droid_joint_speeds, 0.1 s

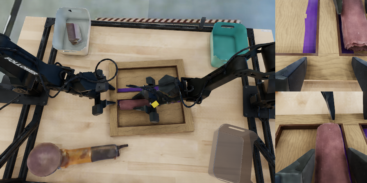R joints 3 119 49 40 -4 -2, -37 38 40, -11 86 -50, 99 12 0, 38. L joints -6 84 20 20 -9 -10, -8 134 35, 9 -71 -70, -99 -13 0, 55. Camera -276 25 795, 36 1 -93, 6 -100 1

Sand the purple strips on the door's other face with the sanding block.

[-0.02, -0.17, -0.28, 0.12, -0.02, -0.01, 1.00, 0.02, 0.04, 0.01, 0.03, 0.01, 0.02, 0.30]
